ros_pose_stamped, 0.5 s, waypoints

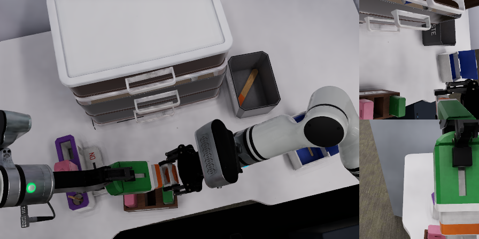R 263 25 230, 1 70 -71, 100 -1 0, 44. L 263 109 311, -1 -71 -70, -1 -70 71, 33. Camera 159 27 978, 27 -6 -96, -21 -98 0
right_pose: {position: {x: 0.2626, y: 0.0247, z: 0.2297}, orientation: {x: -0.658, y: -0.649, z: -0.271, w: 0.267}}
right_gripper: {position: 0.0436}
left_pose: {position: {x: 0.2633, y: 0.1095, z: 0.3112}, orientation: {x: 0.923, y: -0.007, z: -0.004, w: 0.385}}
left_gripper: {position: 0.0330}

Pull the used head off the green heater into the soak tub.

right_pose: {position: {x: 0.2620, y: 0.0113, z: 0.2369}, orientation: {x: -0.658, y: -0.649, z: -0.272, w: 0.268}}
right_gripper: {position: 0.0000}
left_pose: {position: {x: 0.2632, y: 0.1094, z: 0.3113}, orientation: {x: 0.923, y: -0.008, z: -0.004, w: 0.385}}
left_gripper: {position: 0.0000}
